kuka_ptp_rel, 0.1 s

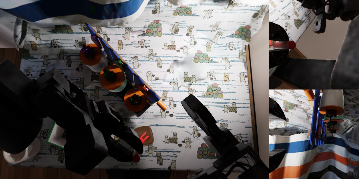R joints 62 -20 -2 -124 98 -18 -31, 199 -117 227, 81 58 -11, 4 15 99, 64. L joints 7 52 -35 -143 -10 8 -83, 66 30 269, -54 -56 -63, -67 74 -9, 17. Camera 157 24 691, 15 2 -99, 2 -100 -1

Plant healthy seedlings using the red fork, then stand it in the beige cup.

R: GRIP(63.5)
L: PTP_REL {A1 -0.11, A2 -0.04, A3 -0.18, A4 0.22, A5 -0.08, A6 -0.07, A7 0.09}
L: GRIP(0.0)
